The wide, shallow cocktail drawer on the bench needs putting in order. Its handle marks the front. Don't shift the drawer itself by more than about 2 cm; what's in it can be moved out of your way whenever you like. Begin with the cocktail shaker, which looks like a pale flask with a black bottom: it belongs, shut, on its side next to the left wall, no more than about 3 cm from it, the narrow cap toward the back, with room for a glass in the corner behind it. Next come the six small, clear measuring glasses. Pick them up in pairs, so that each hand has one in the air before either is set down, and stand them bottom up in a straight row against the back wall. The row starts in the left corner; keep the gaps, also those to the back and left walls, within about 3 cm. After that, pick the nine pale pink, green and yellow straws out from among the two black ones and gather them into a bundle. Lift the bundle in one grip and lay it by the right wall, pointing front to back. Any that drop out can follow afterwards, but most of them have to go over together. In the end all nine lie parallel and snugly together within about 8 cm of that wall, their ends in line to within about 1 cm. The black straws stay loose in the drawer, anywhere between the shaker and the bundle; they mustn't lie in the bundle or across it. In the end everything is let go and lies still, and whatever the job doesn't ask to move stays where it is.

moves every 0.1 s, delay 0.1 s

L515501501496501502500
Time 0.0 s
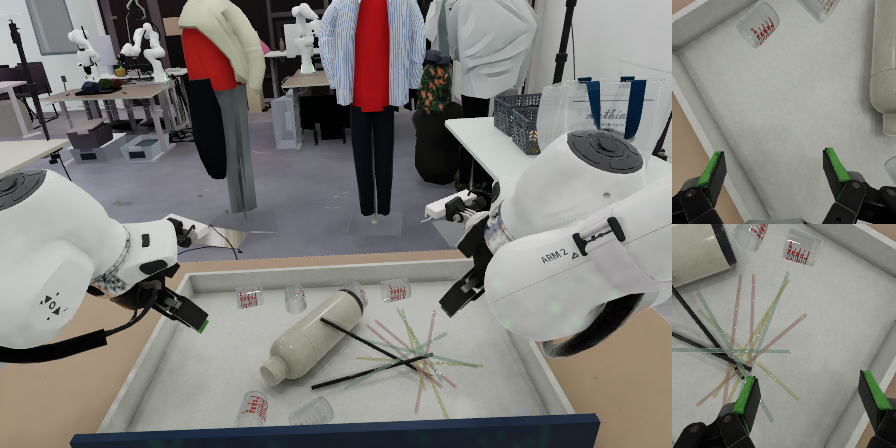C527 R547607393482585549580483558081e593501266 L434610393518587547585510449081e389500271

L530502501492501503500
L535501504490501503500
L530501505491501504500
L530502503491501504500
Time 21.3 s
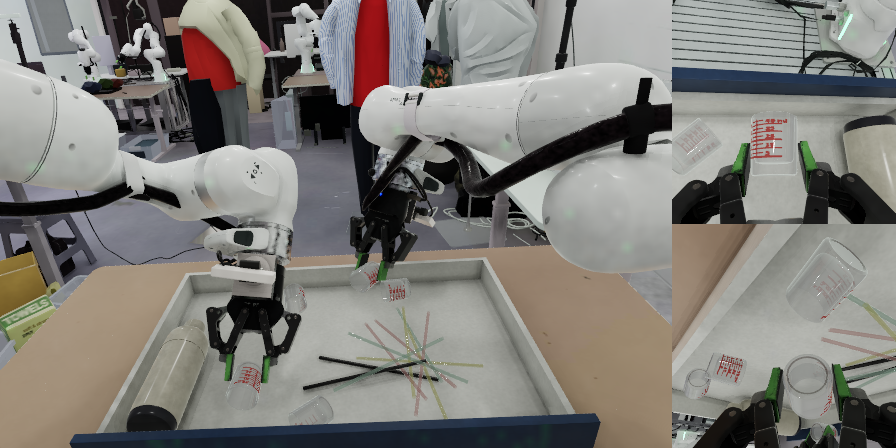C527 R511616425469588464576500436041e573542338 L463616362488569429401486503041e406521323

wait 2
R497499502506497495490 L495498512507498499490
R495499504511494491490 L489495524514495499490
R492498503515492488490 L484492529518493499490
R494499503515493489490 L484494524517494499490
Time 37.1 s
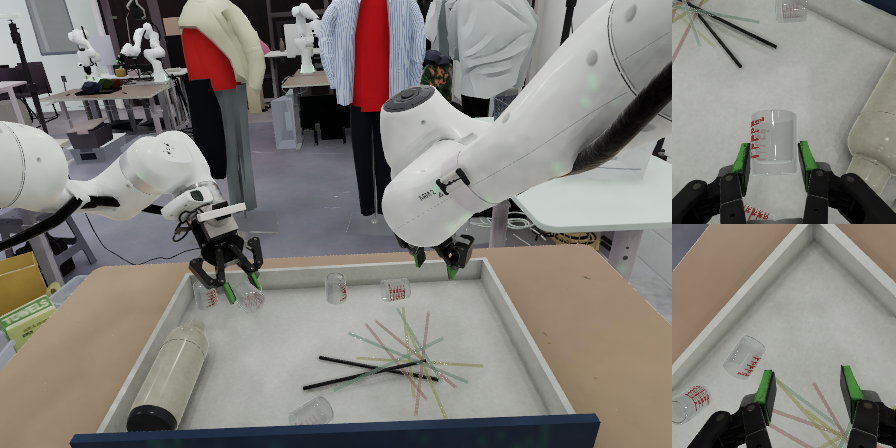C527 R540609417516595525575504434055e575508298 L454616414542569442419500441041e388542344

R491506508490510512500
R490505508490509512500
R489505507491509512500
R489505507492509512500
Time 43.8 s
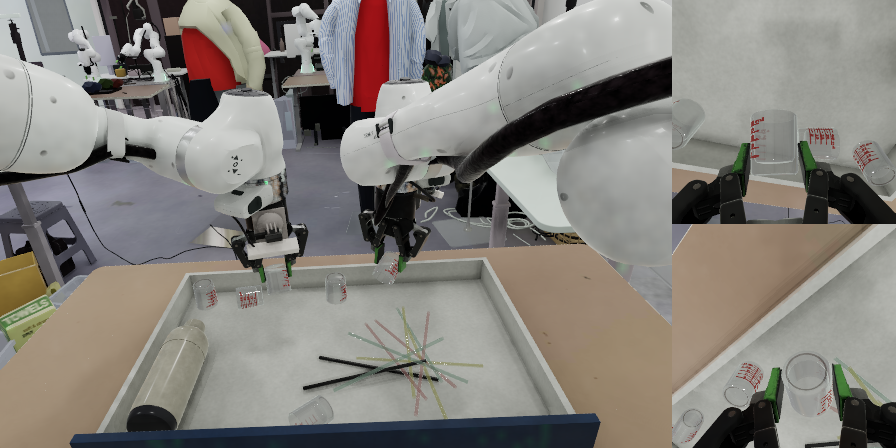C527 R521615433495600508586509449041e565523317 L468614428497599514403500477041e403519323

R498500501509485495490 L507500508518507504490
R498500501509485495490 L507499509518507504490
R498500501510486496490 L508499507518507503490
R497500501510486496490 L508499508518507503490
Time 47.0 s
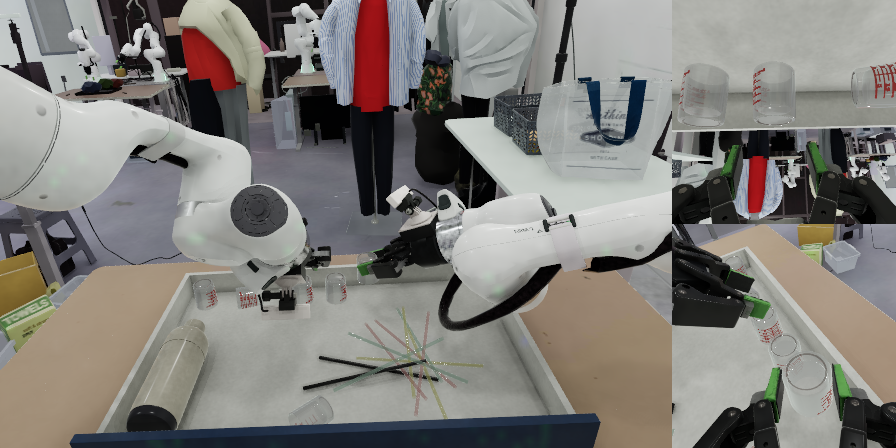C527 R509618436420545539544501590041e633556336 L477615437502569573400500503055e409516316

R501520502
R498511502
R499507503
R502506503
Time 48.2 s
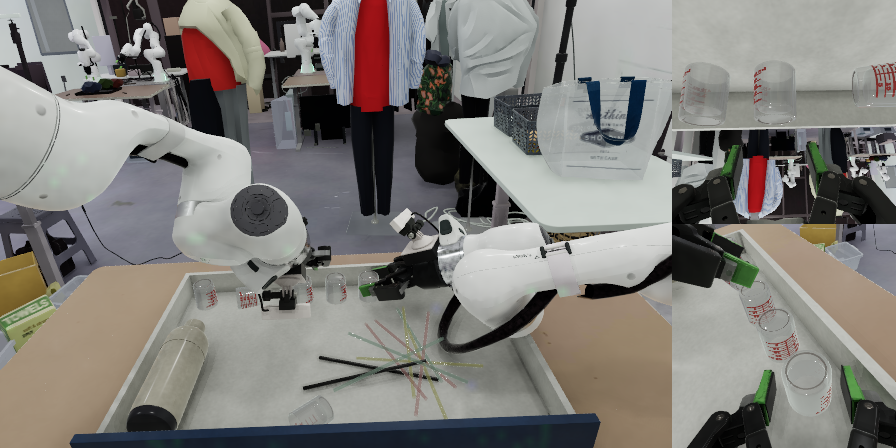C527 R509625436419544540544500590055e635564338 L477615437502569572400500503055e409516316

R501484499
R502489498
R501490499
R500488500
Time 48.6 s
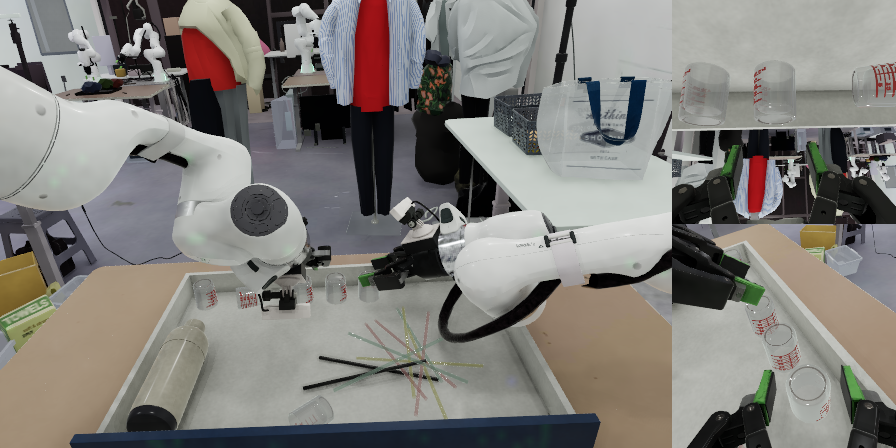C527 R510619436419543540544500590055e635561336 L477615437502569572400500503055e409516316

R500490499
R500492499
R501494499
R502493500
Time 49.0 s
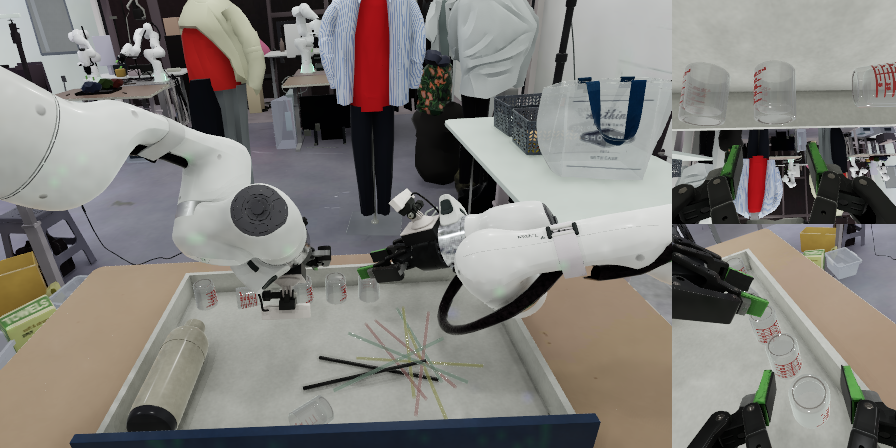C527 R509616436419544540544500590055e635559336 L477615437502569572400500503055e409516316

R501493500
R500495499
R500498499
hold
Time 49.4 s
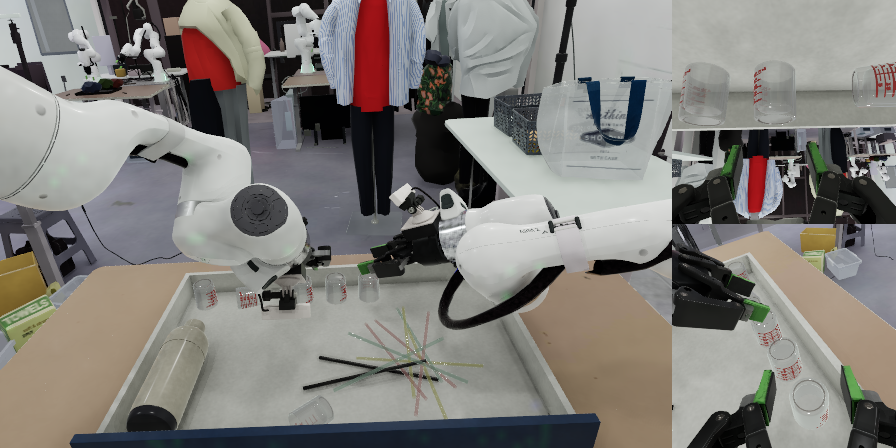C527 R509614436419544540544500590055e635556334 L477615437502569572400500503055e409516316

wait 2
R514497493499504499500 L497500500498495500500
R526494485500508499500 L494500499497490499500
R535492478500510499500 L494500499497488500500
R521496484500506500500 L498500500499493500500
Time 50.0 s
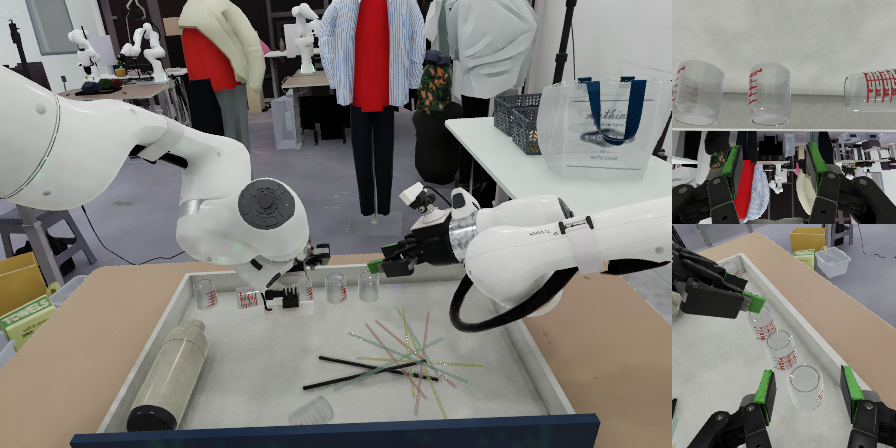C527 R518611432424545547552500585055e637550330 L475615436495571570400501491055e409516316

R519496488500506500500 L497501500498492500500
R523494488500508501500 L495502500497489499500
R533493480500510500500 L495501500497487499500
R523495484500506500500 L499500500499493499500
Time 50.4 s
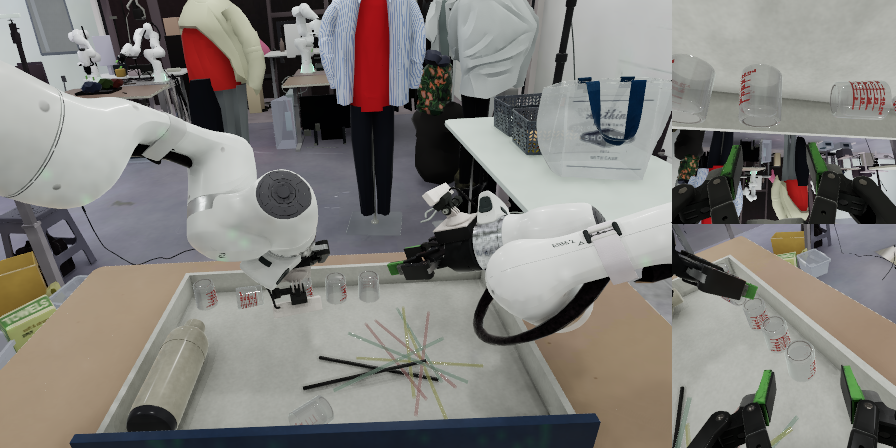C527 R528609426429544555561500579055e639542324 L473615436486574566403502477055e410516316

R508498494 L496501500498490499500
R497500501 L491502500496484497500
R497500502 L492501500496480498500
L494501500496481497500
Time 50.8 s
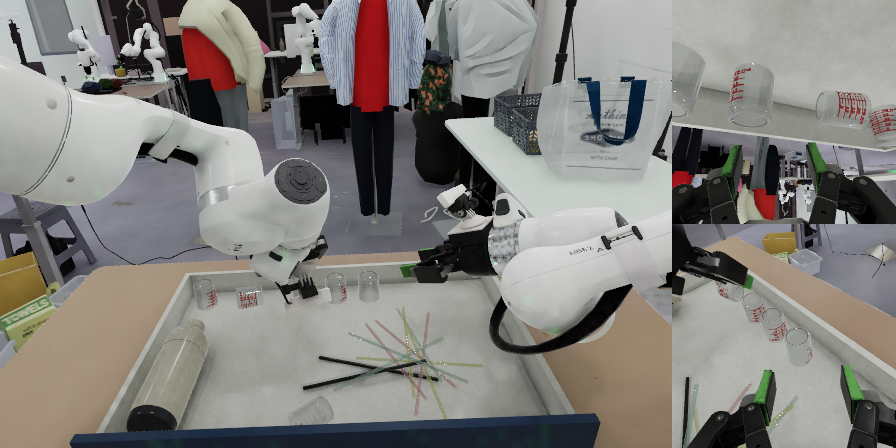C527 R530609424430544556562500578055e640538320 L470615435476577559410504457055e412518317

L493503499497481497500
L492502499497481496500
L492501499497481497500
L493501499497482496500
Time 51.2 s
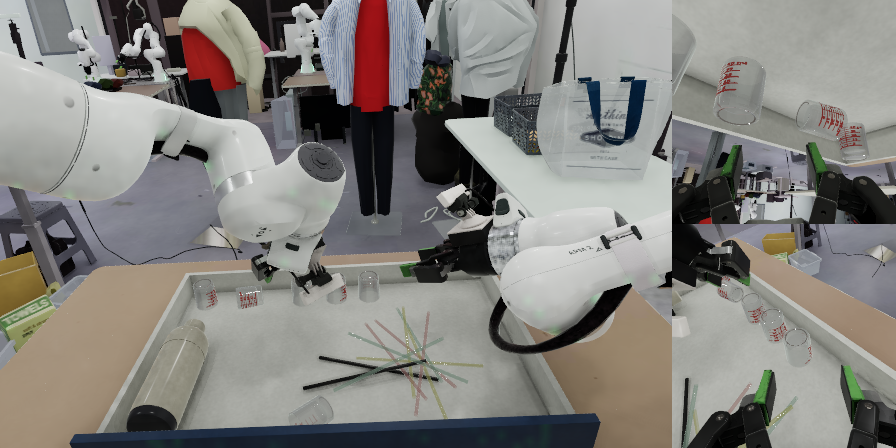C527 R530609424430544556563500578055e640539320 L466616434465581547425506434055e414520319

L492501500498482496500
L492502500498481496500
L492502499498481496500
L493501500499482496500
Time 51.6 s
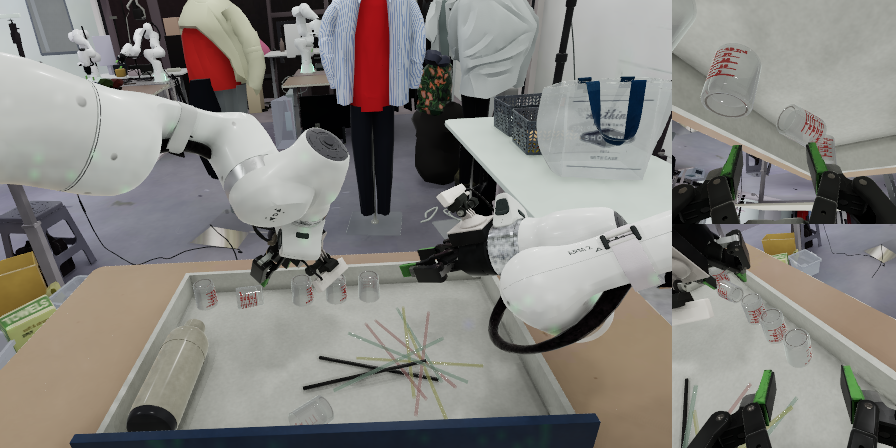C527 R530609425430544556563500578055e640539320 L462617433460585533447508416055e416523322

L492501499499482496500
L492501499499481496500
L493501500500481495500
L492502500501482495500
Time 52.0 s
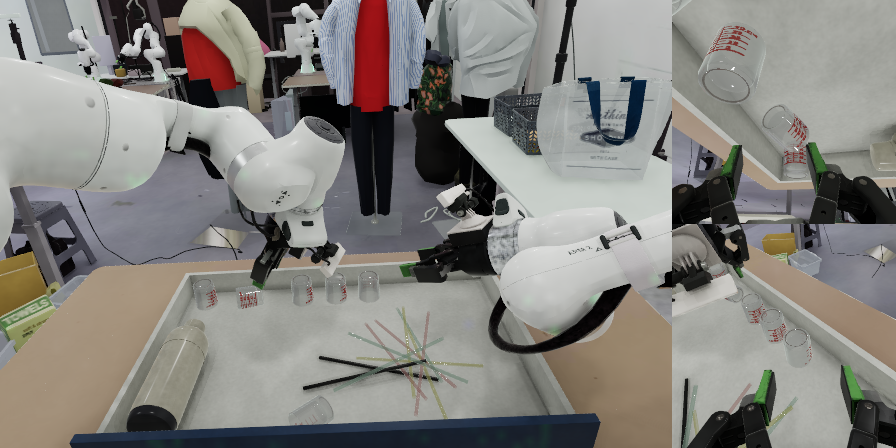C527 R530609425430544556563500578055e640539320 L459617433459588521472510404055e417526325

L492502499501482496500
L492501499500482496500
L497501501500490498500
L496501501501491498500
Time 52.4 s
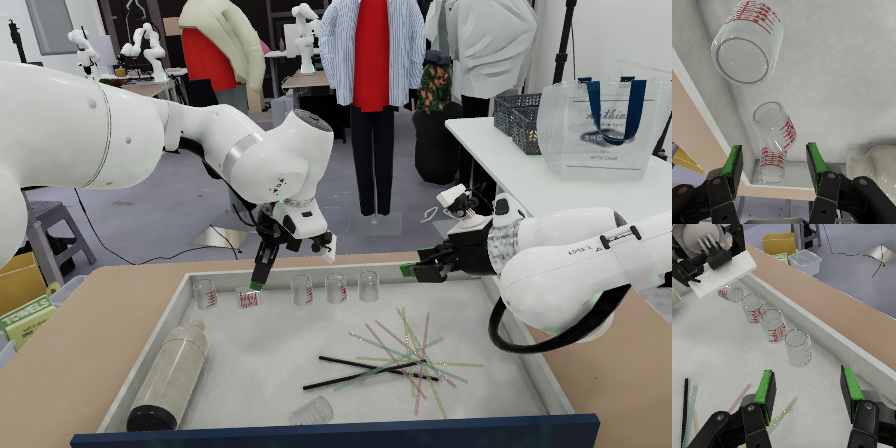C527 R530609425430544556563500578055e640539320 L456618432460591512495511401055e416528327

L495501499502488497500
L494501499501488497500
L493500500501488497500
L494501499501487498500
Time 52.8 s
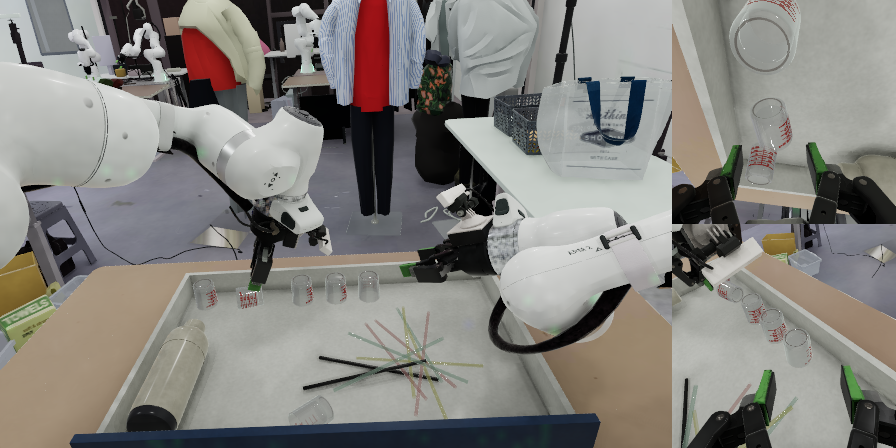C527 R530609425430544556563500578055e640539320 L453618432463592508512513402055e416528328

L495501500501489498500
L498501501501495499500
hold
hold
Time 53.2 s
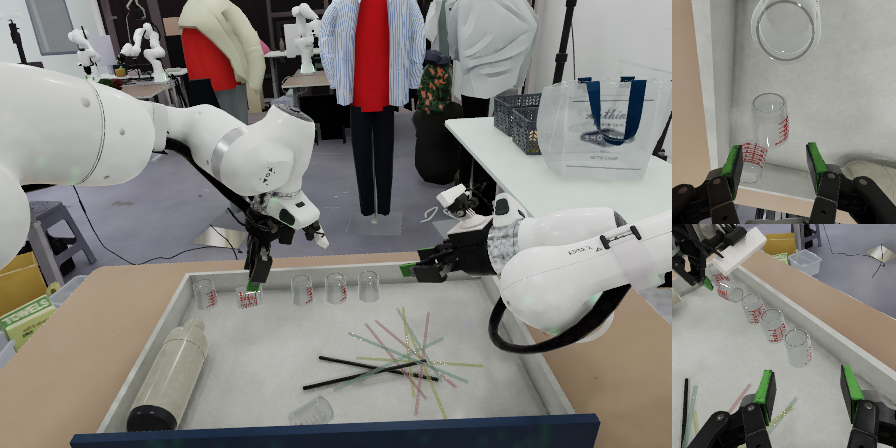C527 R530609425430544556563500578055e640539320 L452619431464593505522513403055e415528328

hold
hold
L499511502
L500522504
L500529505
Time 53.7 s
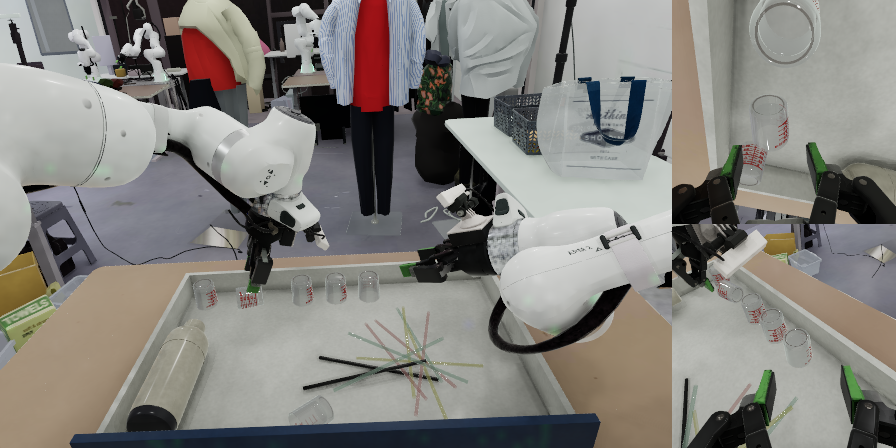C527 R530609425430544556563500578055e640539320 L452623432464593505522514403055e416529329

L500525505
L499515503
L500511502
L500506502500500500460
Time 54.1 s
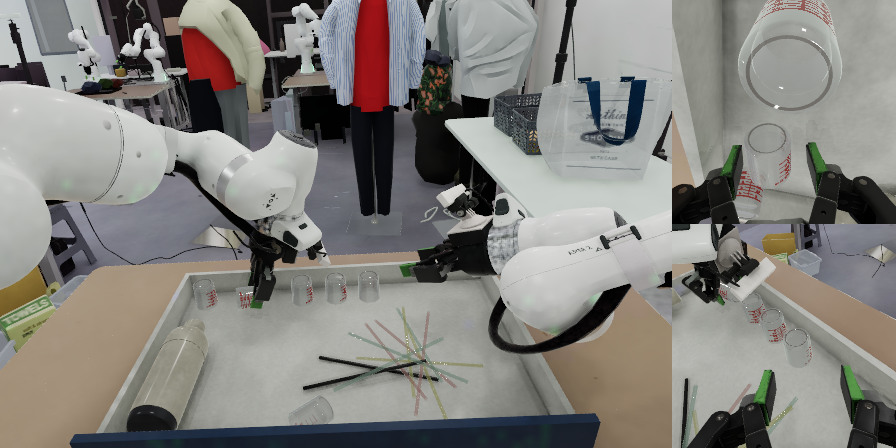C527 R530609425430544556563500578055e640539320 L452630433464593505522514403055e416532331

L500502502500500500460
L500500501500500500460
L500500500500500500460
L500500500500500500460
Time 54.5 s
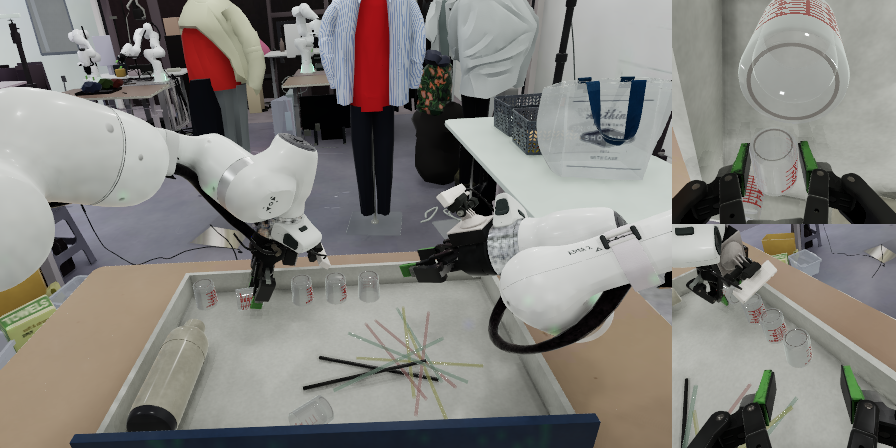C527 R530609425430544556563500578055e640539320 L452631433464593505522514403042e416533331

L500500500500500500460
L500490500500500500460
L500480500
L500463500
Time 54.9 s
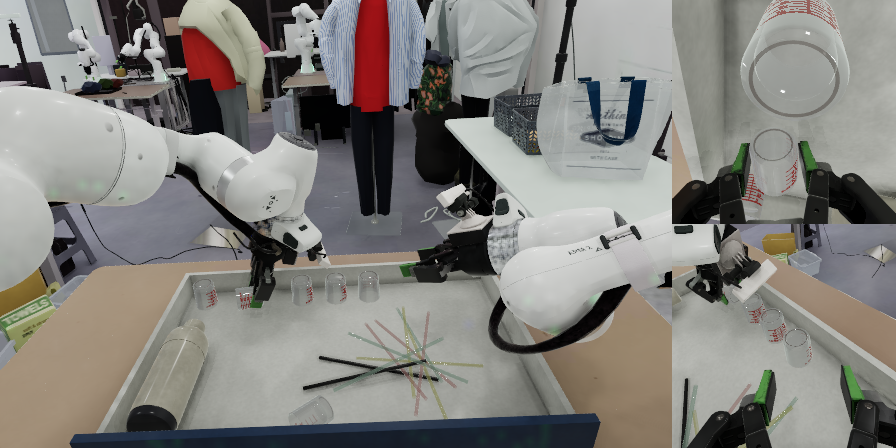C527 R530609425430544556563500578055e640539320 L452628433464593506522514403042e416532330

L501456499
L501472499
L501493499
L500506500
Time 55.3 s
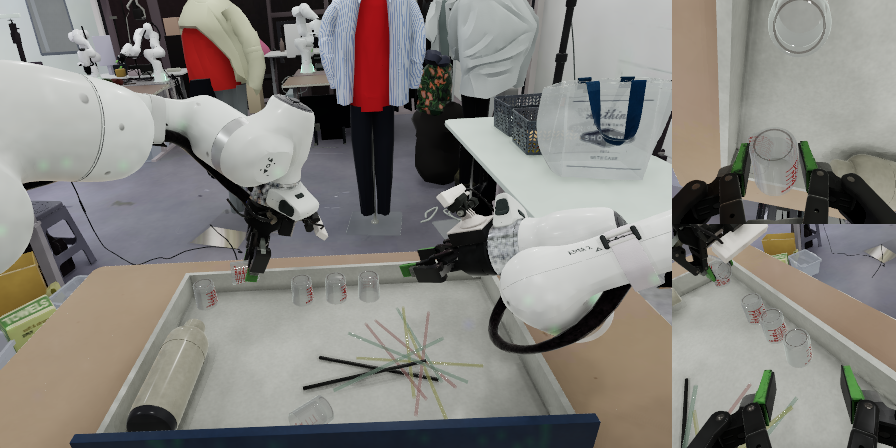C527 R530609425430544556563500578055e640539320 L452616433464593505522514403042e416529328

L500502501
L500497500
hold
hold
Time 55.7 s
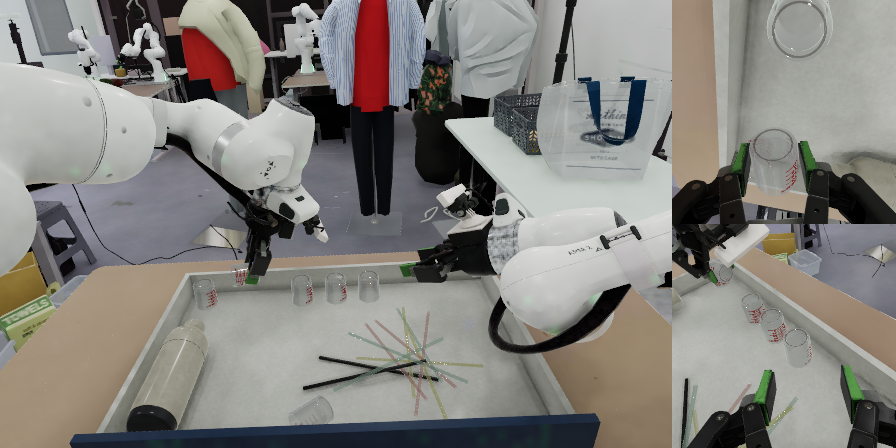C527 R530609425430544556563500578055e641539320 L452616433464593505522514403042e416529329

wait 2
R492502487499492499500
R483504474499484498500
R489501479499487499500
R492501481499489499500
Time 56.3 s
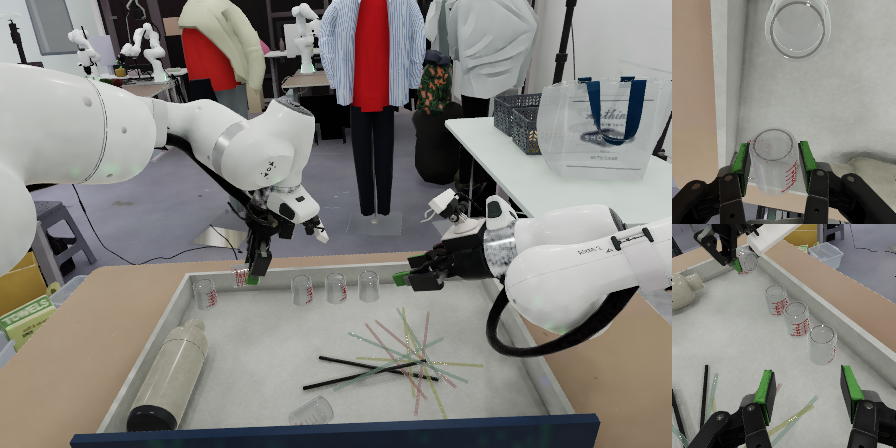C527 R526610418423545545551500586055e645544319 L452617433464593505522514403042e416529329

R482502474499485498500
R484500479499488499500
R492502483500489499500
R486504474500485498500
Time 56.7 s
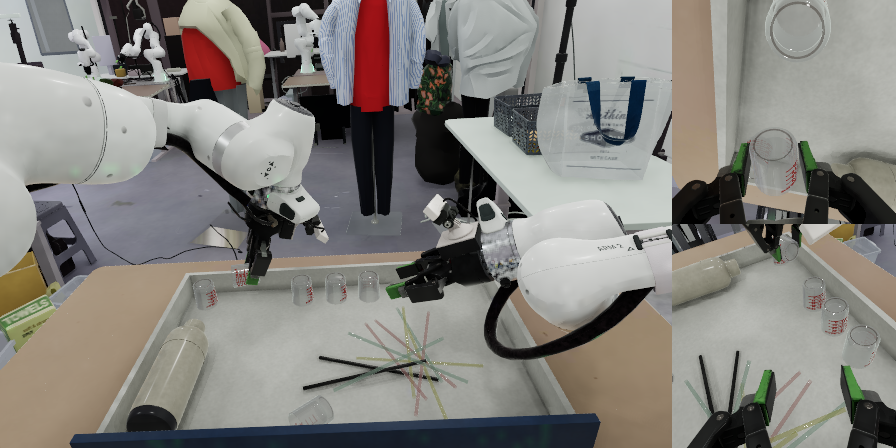C527 R520611410418548532535499594055e651551319 L452617433464593505522514403042e416529329

R485500478499487499500
R490501483499488499500
R487504475500485497500
R486501479499488499500
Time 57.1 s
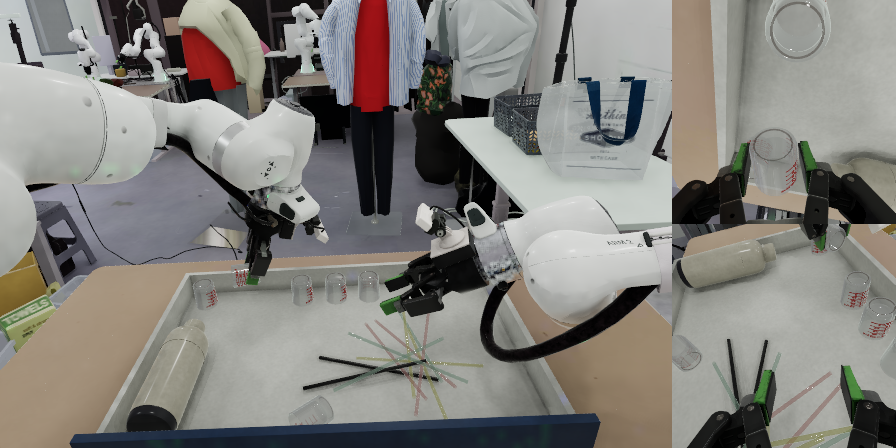C527 R512612399414550512514500599055e653558319 L452617433464593505522514403042e416529329

R489501484500489499500
R486504476500485498500
R487501479499488498500
R488501483500489499500
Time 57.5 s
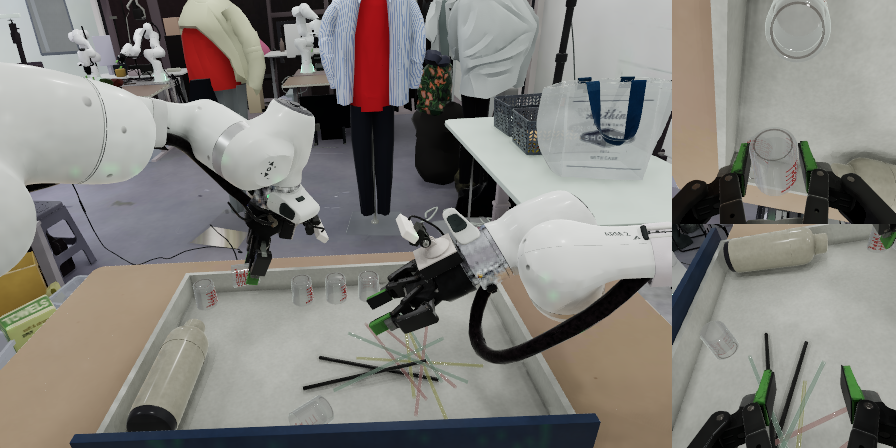C527 R507613391414551497497501600055e653563322 L452617433464593505522514403042e416529329

R486503476501485498500
R488502480499488499500
R488502484500489498500
R487503476501485497500
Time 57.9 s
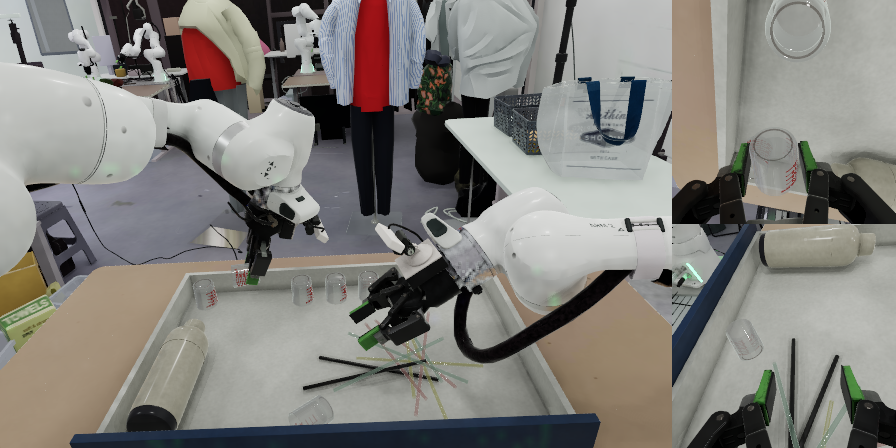C527 R502615383417553483480499598055e650565326 L452617433464593505522514403042e416529329

R488501479500488498500
R487501485500489499500
R487504477500485498500
R489503480500488498500
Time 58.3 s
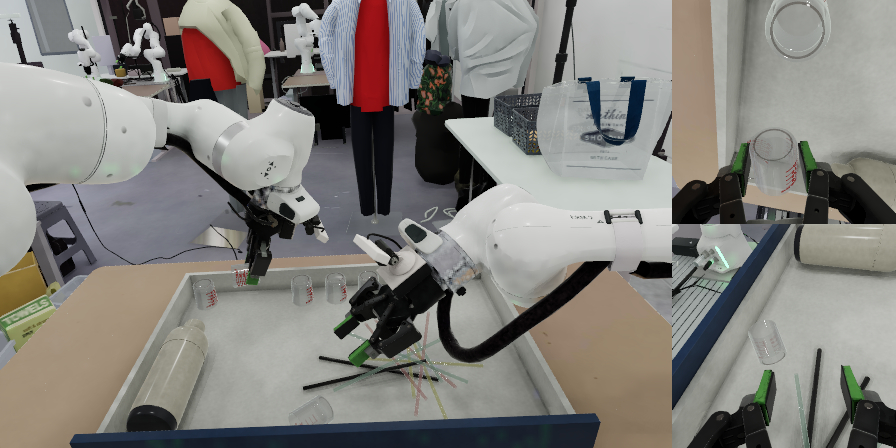C527 R496616372424555466459500591055e645566330 L452617433464593505522514403042e416529329

R488501487501490499500
R492503483501489499500
R491503480500488498500
R492500492500494498500
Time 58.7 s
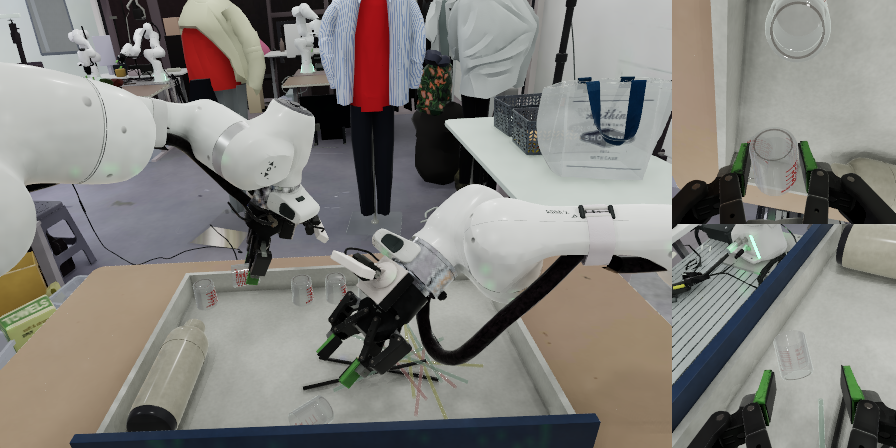C527 R490617365430556455446499584055e640567335 L452617433464593505522514403042e416529329

R495500493500495499500
R499501491500495499500
R497501490500494499500
R494500493501495499500
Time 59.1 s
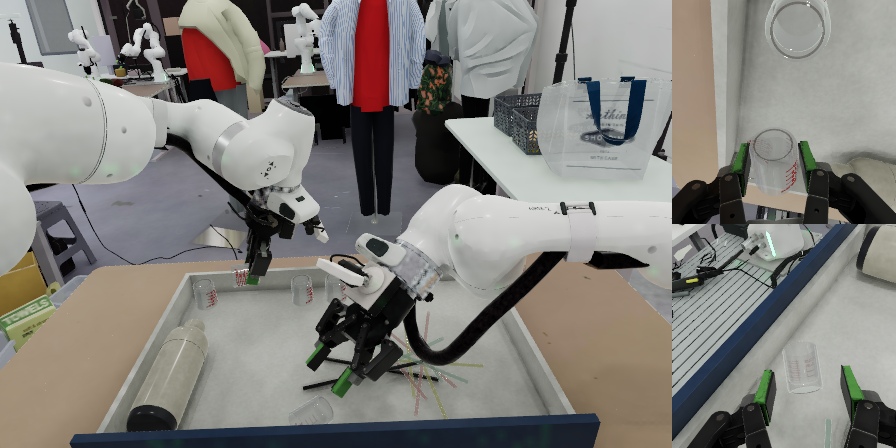C527 R488617362434557450439500580055e637567337 L452617433464593505522514403042e416529329

R496500495501496499500
R498500495500497499500
R499501495500497499500
R498501495500496499500
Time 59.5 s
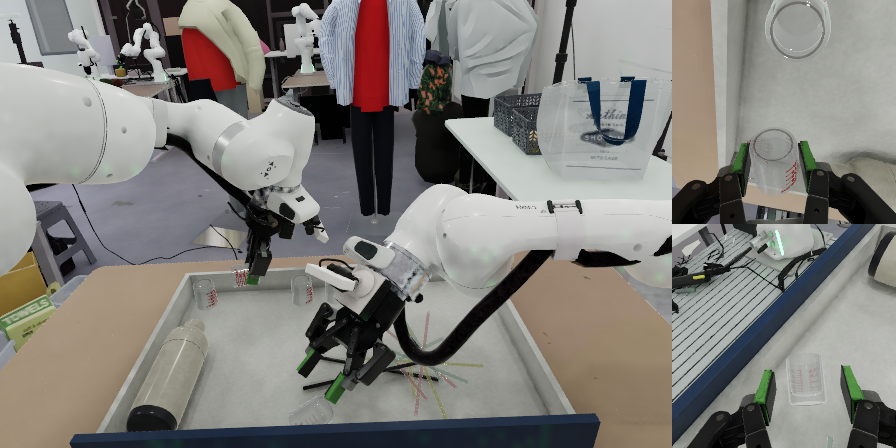C527 R486618359437557447435500576055e634567339 L452617433464593505522514403042e416529329

R498500496500497499500
hold
R503500501
R503500501
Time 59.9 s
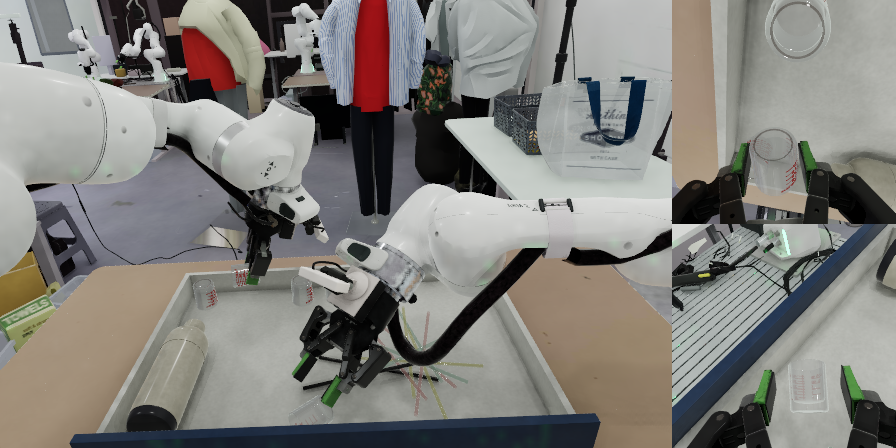C527 R485618358439557445433500575055e632567340 L452617433464593505522514403042e416529329

R503500500
hold
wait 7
R499512500
R499523500500501500500
